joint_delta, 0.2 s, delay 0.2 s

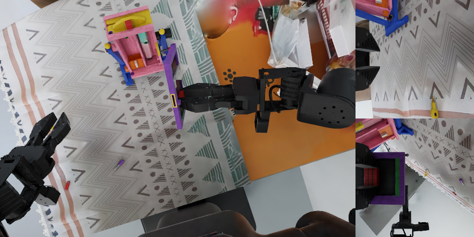R joints -88 -93 116 -133 75 -14 -23, 311 -92 218, 27 94 -22, -58 34 74, 32. L joints -89 99 -92 -146 -63 -34 -40, 365 252 167, 63 -27 -73, 29 95 -10, 27. Camera 271 -55 808, -1 -1 -100, -31 -95 1

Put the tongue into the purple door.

R500500500500500500500468 L505539511494495406530501
